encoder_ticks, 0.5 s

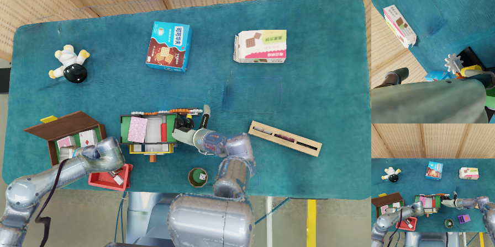R joints 99 -73 -38 -81 -107 43 -49, 448 -141 121, 78 -23 -58, -36 61 -71, 95, tips -10 81 136, -17 164 137, -25 92 89, -46 87 89, -60 89 72. L joints -83 -109 -25 -46 -73 105 27, 337 297 62, 54 5 -84, -10 99 -1, 71, tips 31 86 126, 47 152 135, 43 85 81, 56 87 66, 71 88 55. Camera 342 -253 906, 10 19 -98, 1 -98 -19
3176,1221,1610,1132,833,2537,1489,95,-10,81,136,-17,164,137,-25,92,89,-46,87,89,-60,89,72,1101,803,1767,1528,1222,3241,2353,71,31,86,126,47,152,135,43,85,81,56,87,66,71,88,55

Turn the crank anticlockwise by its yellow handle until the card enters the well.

3149,1166,1634,1170,860,2515,1463,102,-10,81,136,-17,164,137,-25,92,89,-46,87,89,-60,89,72,1101,803,1767,1528,1222,3241,2353,77,31,86,125,47,151,135,43,85,81,56,87,66,71,88,55
